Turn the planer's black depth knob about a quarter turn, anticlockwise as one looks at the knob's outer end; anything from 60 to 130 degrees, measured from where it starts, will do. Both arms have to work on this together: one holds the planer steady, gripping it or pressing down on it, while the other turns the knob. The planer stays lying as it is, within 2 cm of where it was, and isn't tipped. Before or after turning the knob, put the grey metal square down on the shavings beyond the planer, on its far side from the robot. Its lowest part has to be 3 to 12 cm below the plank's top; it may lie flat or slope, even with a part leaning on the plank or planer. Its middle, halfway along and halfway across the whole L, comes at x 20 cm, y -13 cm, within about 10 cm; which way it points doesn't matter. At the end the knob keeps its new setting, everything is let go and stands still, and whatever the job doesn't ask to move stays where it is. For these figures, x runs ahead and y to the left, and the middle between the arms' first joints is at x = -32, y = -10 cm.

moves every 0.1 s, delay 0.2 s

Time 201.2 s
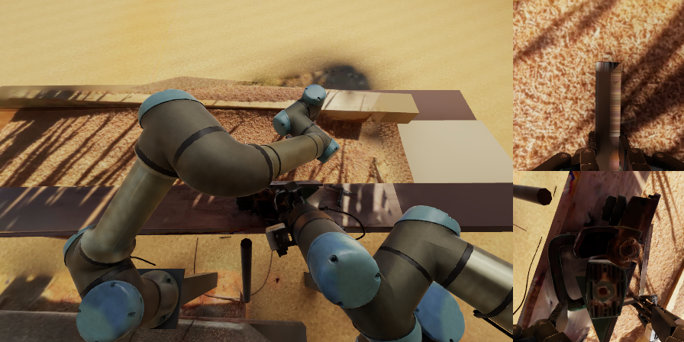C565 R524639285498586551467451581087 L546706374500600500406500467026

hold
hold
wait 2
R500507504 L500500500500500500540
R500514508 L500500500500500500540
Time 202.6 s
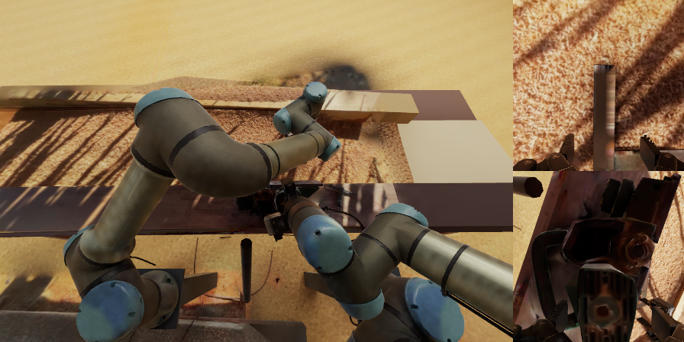C565 R524653294498586551467451581087 L545700373500600500406500466072

L449460466504508493500
L447463466505508493500
L446466464505509493500
L445466464504509493500
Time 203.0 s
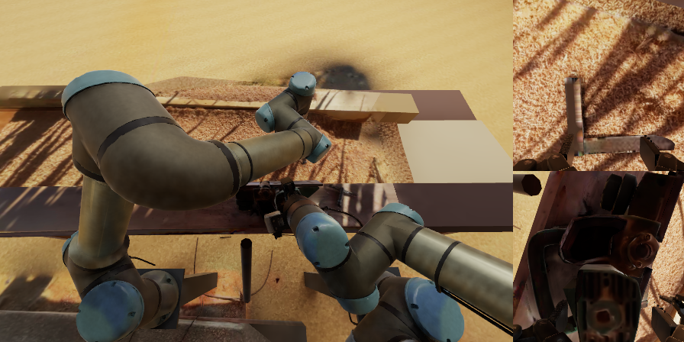C565 R524655295498586551467451581087 L532684364506600503404506474072

L446466463504509492500
L445467464504508493500
L447468461505508493500
L448468459505509493500
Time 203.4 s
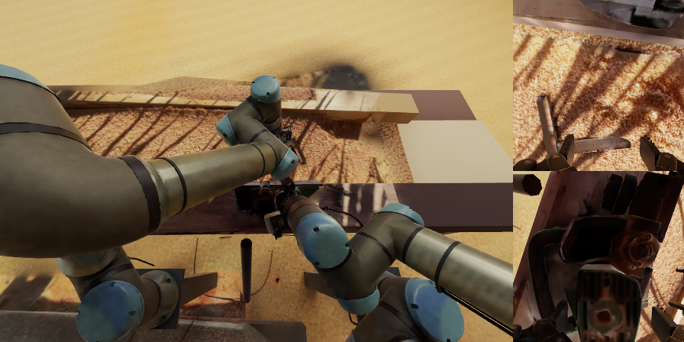C565 R524655295498586551467451581087 L513672350515599507402516485072

L453469453505509492500
L457471450505509492500
L463474443505509492500
L467476440505510492500
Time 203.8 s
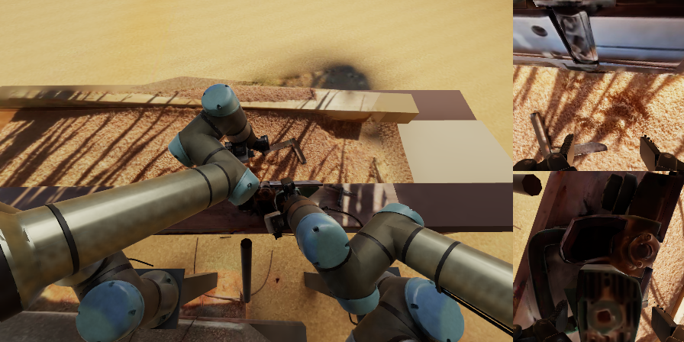C565 R524655295498586551467451581087 L494661335524596511403525497072

L474478435505510492500
L477480434505510492500
L483488432505510492500
L486495433504509492500
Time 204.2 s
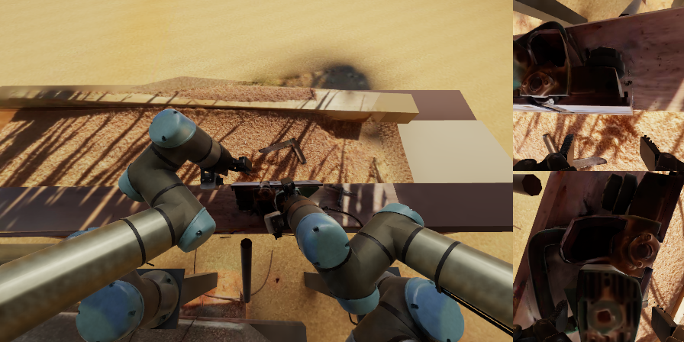C565 R524655295498586551467451581087 L483653313535593513406534510072

L501517455503506495500
L513533478502503498500
L518537496
L513528498
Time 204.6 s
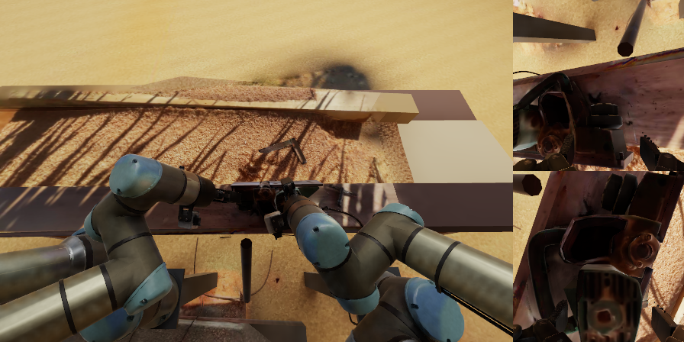C565 R524655295498586551467451581087 L480654293544589514411541521072

L506513500
L502506500
hold
hold
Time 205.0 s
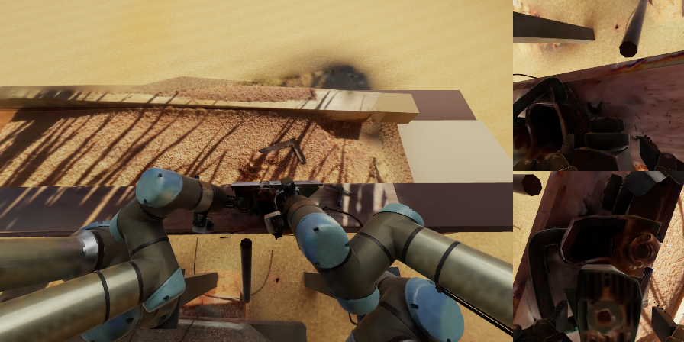C565 R524655295498586551467451581087 L484664292543589514411540521072

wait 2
R500500500500500500460 L503505501
R500500500500500500460 L505511502
R500500500500500500460 L507517502
R500500500500500500460 L507518502
